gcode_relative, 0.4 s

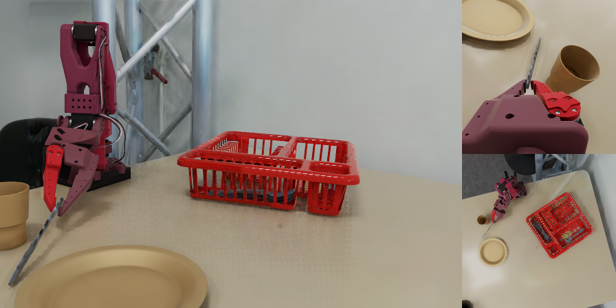R 110 -184 37, 46 -72 -53, -69 -66 29, 3. Camera 534 -484 219, -48 85 -22, 86 50 4

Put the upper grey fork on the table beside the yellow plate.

G91 G1 X-0.4 Y4.5 Z6.4 A5.2 B3.3 C-0.2 S20.9
